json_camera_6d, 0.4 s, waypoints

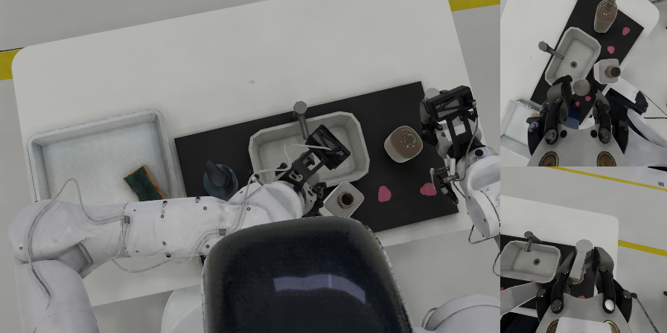R 330 -116 1133, -30 -73 61, 92 -38 -1, 32. L 109 22 1123, 39 -25 89, 70 71 -11, 31. Camera 1348, 0 -15 -99
{"right": {"position": [0.330, -0.116, 1.133], "rotation": [-0.241, -0.565, -0.789, 0.923, -0.384, -0.007], "gripper": 0.032}, "left": {"position": [0.109, 0.022, 1.123], "rotation": [0.604, -0.661, -0.446, 0.698, 0.708, -0.106], "gripper": 0.031}}

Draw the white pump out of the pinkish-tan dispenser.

{"right": {"position": [0.333, -0.125, 1.154], "rotation": [-0.331, -0.648, -0.686, 0.899, -0.438, -0.020], "gripper": 0.000}, "left": {"position": [0.059, -0.001, 1.122], "rotation": [0.519, -0.736, -0.435, 0.789, 0.608, -0.088], "gripper": 0.000}}
